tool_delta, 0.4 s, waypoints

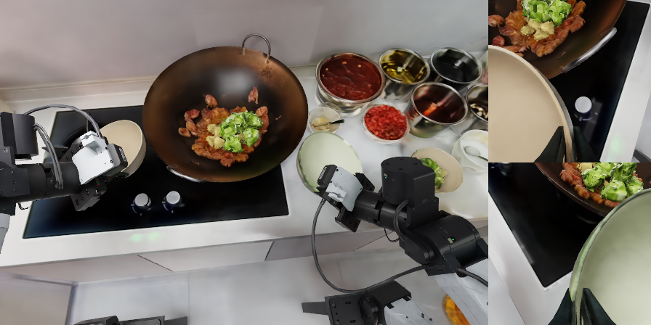R 166 561 214, -59 63 50, 47 -24 85, 6. L -246 503 232, 51 74 44, 46 20 -87, 7. Camera 783, 0 89 46, 100 0 0

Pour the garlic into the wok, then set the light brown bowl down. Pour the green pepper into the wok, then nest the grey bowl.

R434471525509482476494 L500500500500500500493
